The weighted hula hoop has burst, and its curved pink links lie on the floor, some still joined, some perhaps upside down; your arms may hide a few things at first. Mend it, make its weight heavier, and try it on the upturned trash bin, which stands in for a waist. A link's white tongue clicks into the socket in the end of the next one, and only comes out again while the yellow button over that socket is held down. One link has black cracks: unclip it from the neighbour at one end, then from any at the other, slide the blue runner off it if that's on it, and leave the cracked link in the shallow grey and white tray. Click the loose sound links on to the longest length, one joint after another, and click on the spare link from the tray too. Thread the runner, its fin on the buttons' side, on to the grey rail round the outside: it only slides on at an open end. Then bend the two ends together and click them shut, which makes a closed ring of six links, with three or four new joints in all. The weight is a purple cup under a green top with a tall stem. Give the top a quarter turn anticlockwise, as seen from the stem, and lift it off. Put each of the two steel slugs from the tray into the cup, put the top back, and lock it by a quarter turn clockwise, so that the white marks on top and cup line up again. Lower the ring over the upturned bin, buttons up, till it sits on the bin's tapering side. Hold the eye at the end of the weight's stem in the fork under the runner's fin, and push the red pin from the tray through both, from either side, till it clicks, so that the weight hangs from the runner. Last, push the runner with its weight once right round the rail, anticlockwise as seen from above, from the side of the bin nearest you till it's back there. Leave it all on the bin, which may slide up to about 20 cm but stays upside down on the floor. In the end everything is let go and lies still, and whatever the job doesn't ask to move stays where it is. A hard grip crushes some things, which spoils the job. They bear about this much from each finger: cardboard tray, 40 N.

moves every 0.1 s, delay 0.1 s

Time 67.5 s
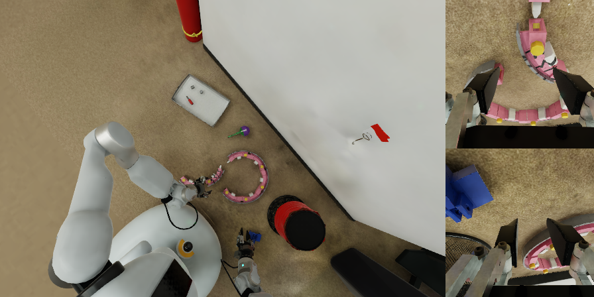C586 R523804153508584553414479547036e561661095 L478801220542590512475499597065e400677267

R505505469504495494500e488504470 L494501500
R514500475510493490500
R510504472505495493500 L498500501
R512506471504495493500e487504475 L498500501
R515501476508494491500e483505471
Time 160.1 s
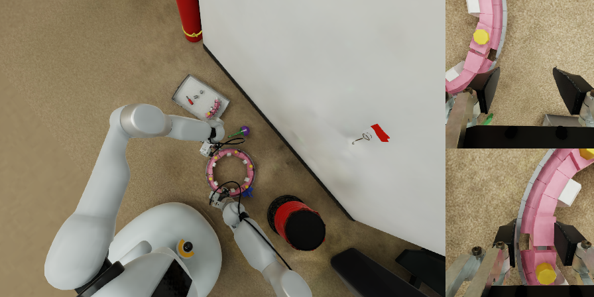C586 R485808211479596520542490590039e550679142 L479800274491599489411497546065e432652279

R502481506505501497490 L493497524
R506473507506503495490 L492496525
R507464506504507496490 L493497523
R505459508502511498490 L495498513
R504468509501508500490 L498500502
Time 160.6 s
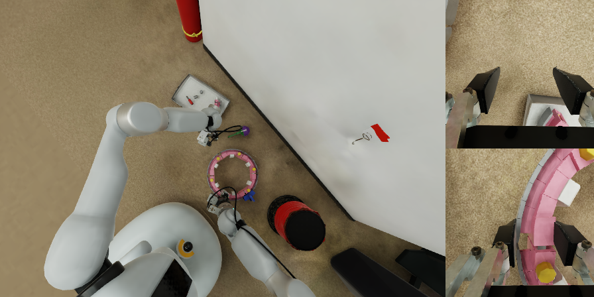C586 R487797210488596524551485585039e554674139 L477799284491599489411497545065e430651279

R505469509501509500490e514469520 L498500502
R509464507499513500490e517447541 L498500501
R514465507499509498490 L498500500
R514465507500509498490 L498500500
R512463504499513499490e508457522 L498500500
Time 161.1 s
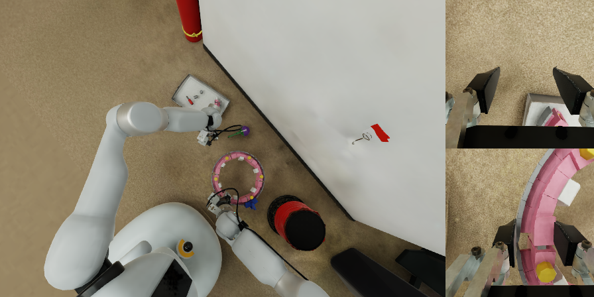C586 R490782211491597523568489573039e560659147 L476799284491599489411497545065e430651279

R510467505499510498490e505461520
R512466508500510498490
R512464505499513499490
R510466506500511499490e504469508
R511464509501511498490e503470506 Le505496500
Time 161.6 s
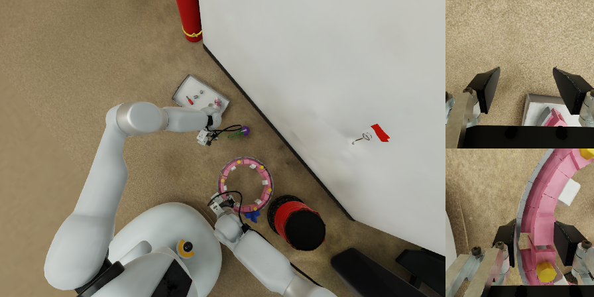C586 R494767211496598519582492556039e562644152 L476799284491599489411497545065e430651279

R512462506500513498490 Le506496500
R510467505500512498490
R510466507501512498490e500468506 L502500499
R511463506501513498490e499458509
R514466507501510497490
